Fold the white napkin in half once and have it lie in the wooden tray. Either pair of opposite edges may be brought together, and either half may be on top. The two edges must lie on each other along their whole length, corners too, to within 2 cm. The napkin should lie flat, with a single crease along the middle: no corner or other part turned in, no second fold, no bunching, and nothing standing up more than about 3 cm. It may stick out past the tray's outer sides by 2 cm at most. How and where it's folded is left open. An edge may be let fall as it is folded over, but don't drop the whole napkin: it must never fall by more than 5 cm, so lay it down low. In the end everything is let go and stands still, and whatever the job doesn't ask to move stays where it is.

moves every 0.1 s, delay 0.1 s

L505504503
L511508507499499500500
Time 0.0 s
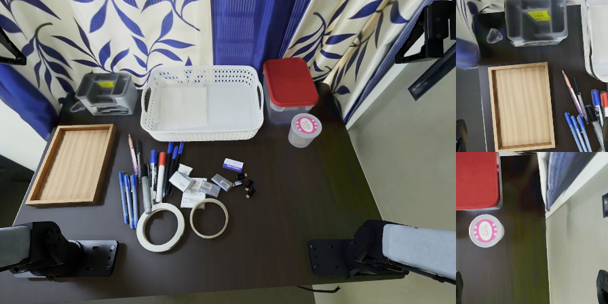C561 R580558322499589546600500503098 L404559320501590544600500499098

L520515513497499500500
L526520518497497500500
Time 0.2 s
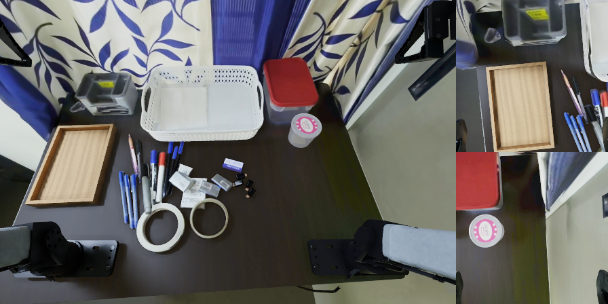C561 R580558322499589546600500503098 L407561321501590543600500497098

L533528524496495500500
L538533529495493500500
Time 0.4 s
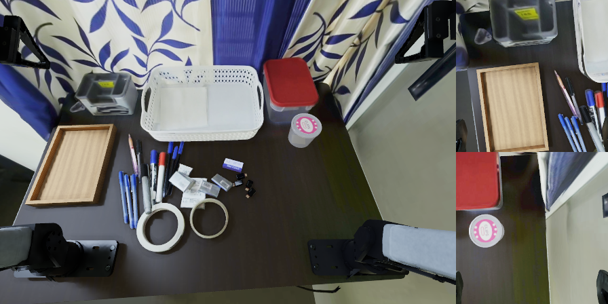C561 R580558322499589546600500503098 L412564323502591541600500496098

L544536534495492500500
L547538538495490499500
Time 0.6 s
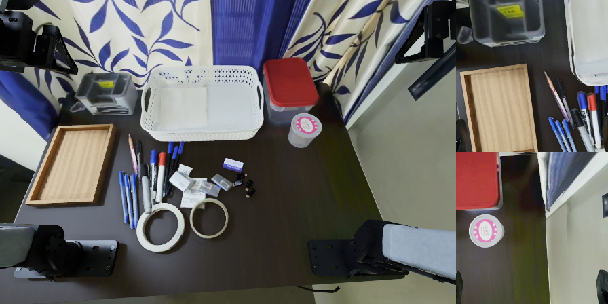C561 R580558322499589546600500503098 L422571328502593535600500495098

L549540538495489500500
L550540538495489500500
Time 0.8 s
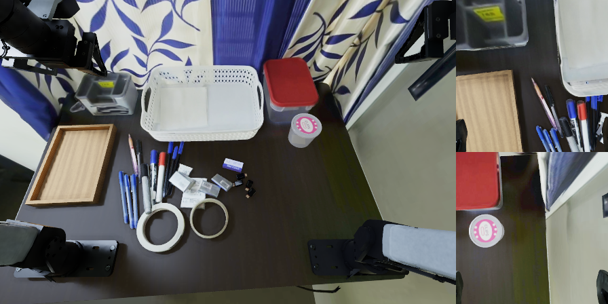C561 R580558322499589546600500503098 L429577332501595532600500496098

L551537539496489500500
L552533542498489499500
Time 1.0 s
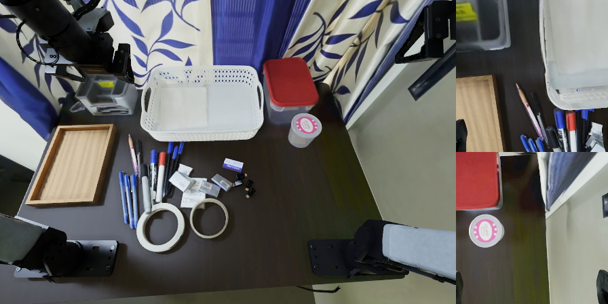C561 R580558322499589546600500503098 L437586337500597526600501499098

L549530540499490499500
L547529536498491499500
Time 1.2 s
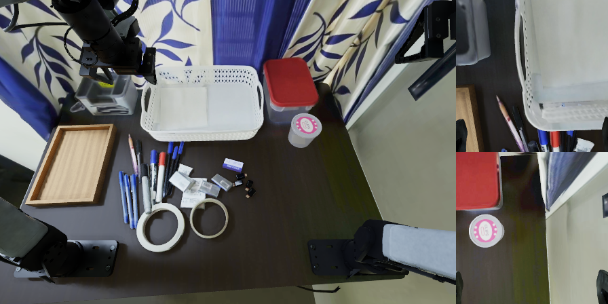C561 R580558322499589546600500503098 L449594345499597523600500502098

L540525529497492500500
L534522524497493500500
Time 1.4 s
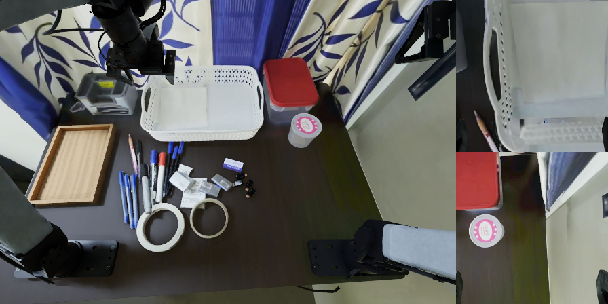C561 R580558322499589546600500503098 L454598350499598522600500504098

L524517516497494501500
L517514509497495501500
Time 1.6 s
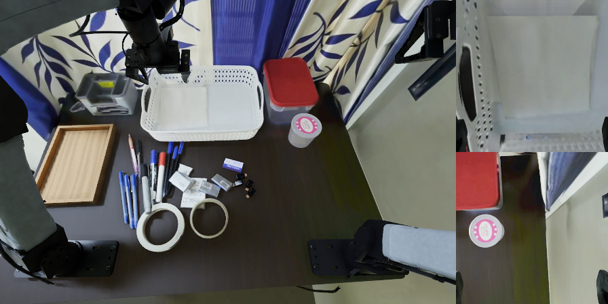C561 R580558322499589546600500503098 L461601355500598521600499506098

L508508503497496502500
L502504499497497502500
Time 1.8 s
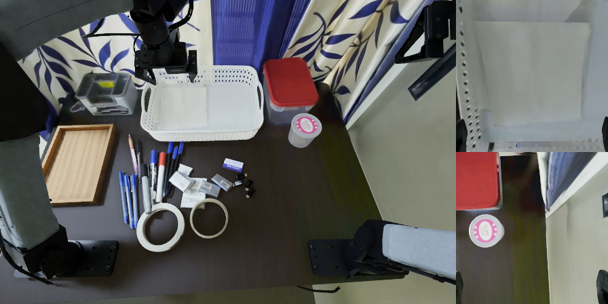C561 R580558322499589546600500503098 L463604357499598520600499508098

L499501497498498502500
L498501497498498502500
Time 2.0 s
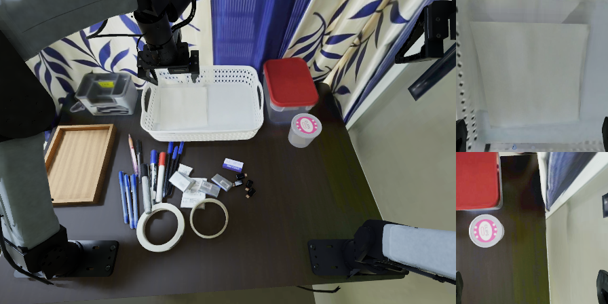C561 R580558322499589546600500503098 L464604357499598520600499509098

L498501497498498502500
L498501497498499502500
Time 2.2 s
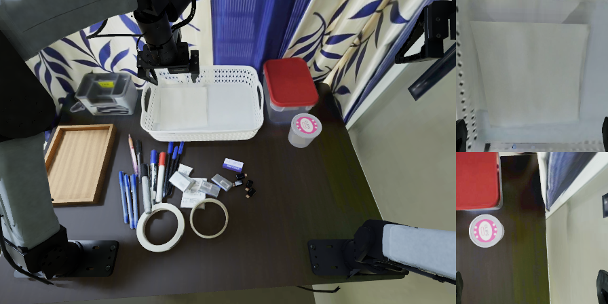C561 R580558322499589546600500503098 L464604357499598520600499509098

L498502498
L499502498
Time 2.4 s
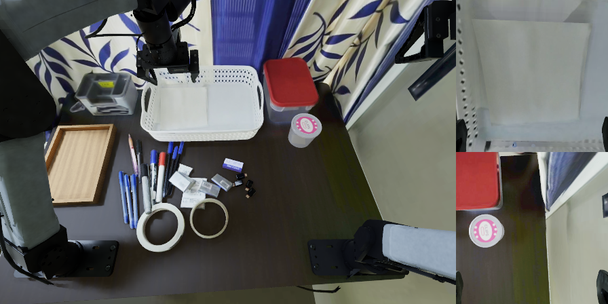C561 R580558322499589546600500503098 L464603356499598519600499510098

L499502499
hold
